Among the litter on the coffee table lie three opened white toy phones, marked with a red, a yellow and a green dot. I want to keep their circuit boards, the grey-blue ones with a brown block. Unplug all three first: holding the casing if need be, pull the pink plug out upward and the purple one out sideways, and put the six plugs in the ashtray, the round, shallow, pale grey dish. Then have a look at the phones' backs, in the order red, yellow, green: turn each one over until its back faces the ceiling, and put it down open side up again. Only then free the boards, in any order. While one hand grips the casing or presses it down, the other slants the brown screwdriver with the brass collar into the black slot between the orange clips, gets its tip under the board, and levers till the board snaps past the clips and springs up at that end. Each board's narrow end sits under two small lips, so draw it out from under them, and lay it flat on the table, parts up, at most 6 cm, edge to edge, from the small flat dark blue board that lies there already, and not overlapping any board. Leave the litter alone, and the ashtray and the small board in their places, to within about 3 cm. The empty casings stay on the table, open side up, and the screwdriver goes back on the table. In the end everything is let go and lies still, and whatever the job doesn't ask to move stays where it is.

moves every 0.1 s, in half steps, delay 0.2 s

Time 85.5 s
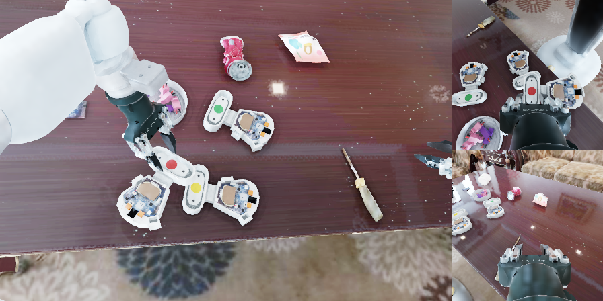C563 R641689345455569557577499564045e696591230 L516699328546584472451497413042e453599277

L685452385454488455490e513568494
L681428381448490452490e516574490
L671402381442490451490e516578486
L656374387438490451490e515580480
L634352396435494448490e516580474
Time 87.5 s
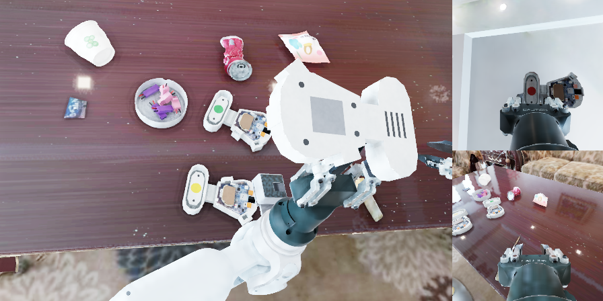C563 R641689345455569557577499564045e696591230 L556595301516403521402483496042e470664241

L457500518487504480490e508512475
L475500508492502489490e504508484
L490498503e501504492
hold
hold
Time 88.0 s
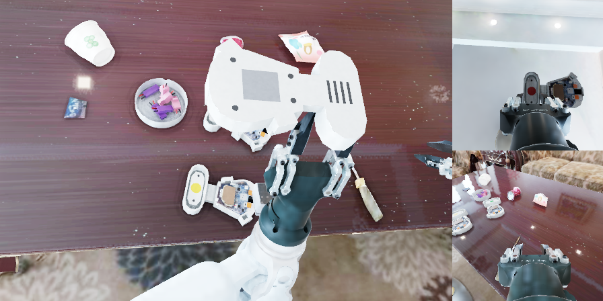C563 R641689345455569557577499564045e696591230 L545596306500406534400500501042e472668235

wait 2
L507498497504500503490e497498504
L532494487508504511490e493490517
L567490473515512522490e485480534
L597496456521516535490e477468549
L618508440528518546490e469456560
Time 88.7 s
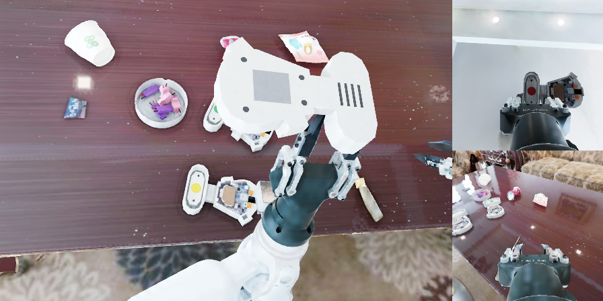C563 R641689345455569557577499564045e696591230 L549594304505405530400495503042e471666237

L634530427534520558490e466444570
L638560415539520564490e462430577
L630598412542520571490e460416581
L611642419547518580490e456402577
L578684437552514584490e455390570
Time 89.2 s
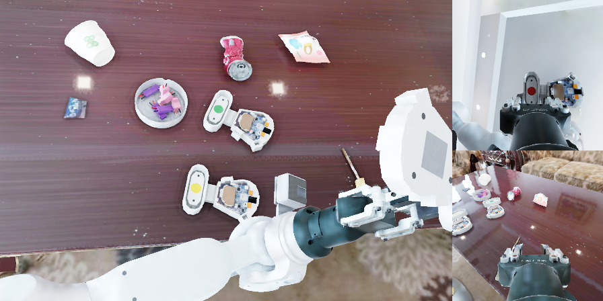C563 R641689345455569557577499564045e696591230 L582599287553415497416447510042e463652253

L535718465554508589490e455378560
L486740498555504591490e457370548
L432746537556502589490e458366536
L380738577556498589490e462364523
L330718611556492587490e463366505
